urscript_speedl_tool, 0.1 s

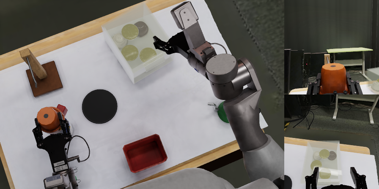R 72 965 428, -43 61 66, 85 2 53, 70. L -246 1015 202, -25 -28 93, 97 -1 25, 53. Camera 1214, 0 97 26, 100 0 0

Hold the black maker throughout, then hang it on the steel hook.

speedl(in_tool([0.000, 0.000, 0.000, 0.00, 0.00, 0.00]), a=5) # right
rq_move(0) # right
speedl(in_tool([-0.029, 0.002, -0.012, -0.05, 0.13, 0.06]), a=5) # left
rq_move(117) # left
